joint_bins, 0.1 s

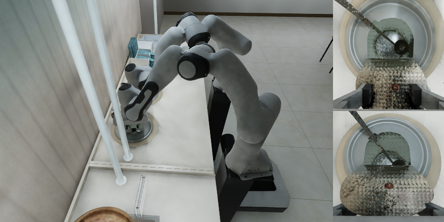R joints 38 54 -26 -102 17 145 149, 609 -211 67, -3 -22 -97, -99 12 0, 56. L joints -34 48 13 -103 -10 146 107, 588 110 95, -2 9 -100, -98 -21 0, 53. Camera 320 915 1031, 5 -71 -70, -100 -7 -1

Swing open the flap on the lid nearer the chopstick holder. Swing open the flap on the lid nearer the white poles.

123 129 135 130 134 131 122 184 132 130 125 127 127 131 131 178
